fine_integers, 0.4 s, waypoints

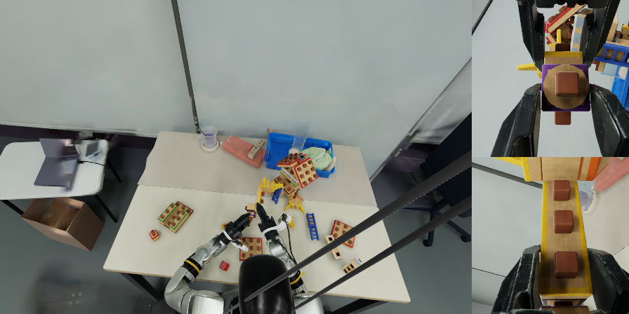R 356 -30 193, 94 35 2, 13 -30 -94, 31. L 323 10 175, 58 -74 34, 14 -32 -94, 31. Camera -103 78 1016, 66 -1 -75, 2 -100 3
35589,-2959,19266,-15259,7141,-12033,3136,32293,1009,17498,-5805,14671,-21569,3069

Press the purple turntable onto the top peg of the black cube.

35259,-2497,19036,-15372,6900,-11909,0,33223,1525,17691,-5804,14525,-21437,0
